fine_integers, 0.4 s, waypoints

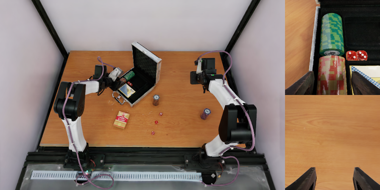R 432 -292 152, 67 2 -75, 6 -100 3, 45. L 475 152 49, 55 -54 -64, -70 -71 -1, 46. Camera -178 1 952, 52 1 -85, 0 -100 -1
43160,-29193,15154,29293,970,11193,4453,47470,15250,4910,23927,-9900,11251,4628

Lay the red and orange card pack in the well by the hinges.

39969,-22241,14481,29115,146,11179,5854,44515,18783,9683,25140,-8655,10995,4592
